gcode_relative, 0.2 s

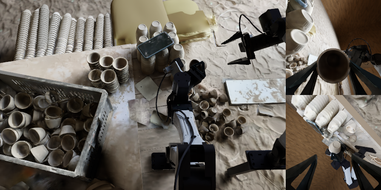R 390 -11 233, -3 87 -48, -71 -36 -60, 85. L 341 118 198, 83 -53 -16, -8 -41 91, 68. Camera -140 333 914, 45 1 -89, -1 -100 -2

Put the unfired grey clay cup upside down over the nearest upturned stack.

T1 G91 G1 X0.4 Y0.4 Z0.2 A0.1 B0.3 C0.0 S85.0
T2 G91 G1 X2.1 Y-6.0 Z5.1 A-3.9 B-4.0 C-1.4 S65.0
